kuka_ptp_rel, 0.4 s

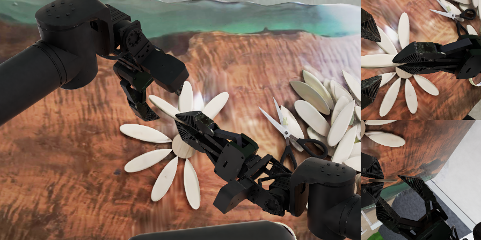R joints -11 -39 69 -86 18 -11 -24, 340 1 88, 65 72 -24, 64 -35 69, 4. L joints -64 25 -95 -68 8 -6 -68, 368 27 88, -38 -31 -87, -72 69 7, 59. Camera 160 14 1187, 16 -1 -99, -7 -100 0

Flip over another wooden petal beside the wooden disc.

R: PTP_REL {A1 5.81, A2 4.17, A3 -4.96, A4 5.28, A5 -47.07, A6 -15.64, A7 21.44}
R: GRIP(0.0)
L: PTP_REL {A1 0.08, A2 -0.13, A3 -0.03, A4 0.31, A5 -0.04, A6 -0.18, A7 0.06}
L: GRIP(60.3)
